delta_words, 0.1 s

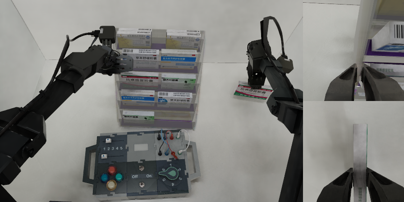R 407 751 503, 28 96 -8, -21 -2 -98, 16. L -132 629 485, 3 88 47, 100 -1 -4, 4. Camera 862, 0 87 50, 100 0 0

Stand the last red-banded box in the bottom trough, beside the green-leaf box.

R left 35 up 31 near 20 ccw 3 tipright 1 close 5 L down 5 near 3 tipnear 1 close 4
